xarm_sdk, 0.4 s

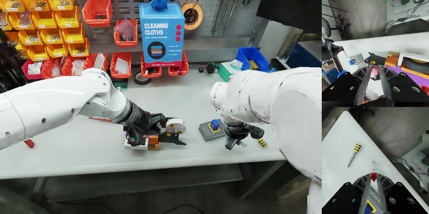R 442 -322 70, 8 -41 -91, -71 62 -34, 11. L 465 -15 141, 14 -52 -84, 17 85 -50, 13. Camera 96 17 658, 68 -8 -73, -12 -99 0
right.set_servo_cartesian([441.7, -321.9, 70.4, -159.6, -14.2, -136.1])
right.set_gripper_position(115)
left.set_servo_cartesian([465.0, -14.8, 140.8, -149.4, 12.2, 175.8])
left.set_gripper_position(134)

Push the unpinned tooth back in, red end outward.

right.set_servo_cartesian([445.5, -305.3, 90.1, -155.7, 0.8, -145.9])
right.set_gripper_position(0)
left.set_servo_cartesian([465.1, -14.7, 140.6, -149.4, 12.3, 175.7])
left.set_gripper_position(0)
